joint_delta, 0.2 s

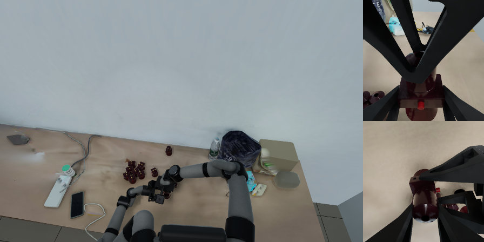R joints -84 5 -97 -94 -7 5 -59, 321 124 155, 1 -1 -100, 21 98 0, 28. L joints 29 49 11 -118 27 -12 -81, 320 134 111, 2 -98 -21, -100 -2 0, 47. Camera -123 33 1240, 67 2 -74, 4 -100 1

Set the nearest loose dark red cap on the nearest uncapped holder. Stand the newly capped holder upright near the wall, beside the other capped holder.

R533499517445618793524472 L500498495509498493495455
